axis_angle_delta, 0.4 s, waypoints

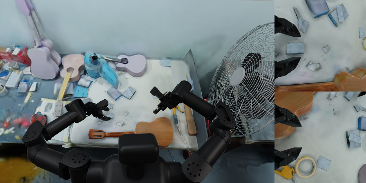R 458 -151 116, 16 22 -96, 79 -61 -1, 65. L 426 213 37, 15 -50 -85, -96 -29 0, 66. Camera -44 1 1249, 49 0 -87, 3 -100 1

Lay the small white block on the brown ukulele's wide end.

right position: 0.8 -0.9 0.2; rotation: -0.46 -0.05 -0.89 1.9; gripper: 6.6
left position: 0.0 0.0 0.0; gripper: 6.6
